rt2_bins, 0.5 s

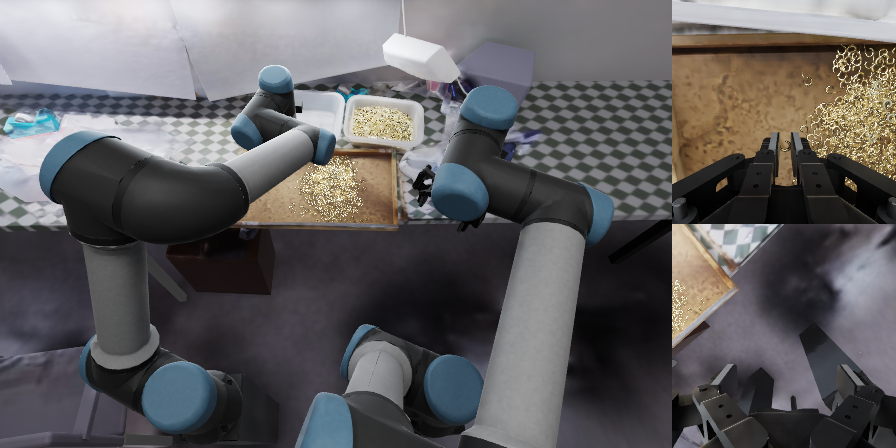R 321 -255 307, -3 1 -100, -66 -75 2, 85. L 634 86 93, 0 -1 -100, -6 -100 1, 10. Camera -89 -20 1018, 48 -2 -88, -3 -100 1

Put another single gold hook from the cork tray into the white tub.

0 128 128 128 128 128 128 0 188 115 170 128 128 128 254
